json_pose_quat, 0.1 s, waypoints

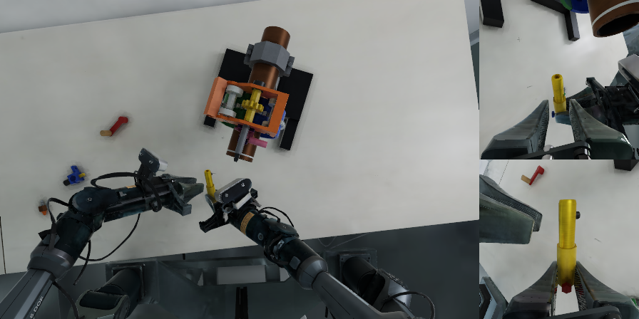R 219 61 71, 35 66 -67, 37 -75 -55, 20. L 254 97 120, 10 -72 -68, -40 -66 64, 28. Camera 296 -17 696, 2 1 -100, -5 -100 -1
{"right": {"position": [0.219, 0.061, 0.071], "rotation": [0.334, -0.905, -0.117, -0.237], "gripper": 0.020}, "left": {"position": [0.254, 0.097, 0.120], "rotation": [0.377, 0.902, -0.167, 0.128], "gripper": 0.028}}

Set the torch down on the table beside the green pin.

{"right": {"position": [0.219, 0.062, 0.072], "rotation": [0.331, -0.906, -0.115, -0.237], "gripper": 0.000}, "left": {"position": [0.250, 0.114, 0.125], "rotation": [0.312, 0.887, -0.296, 0.166]}}
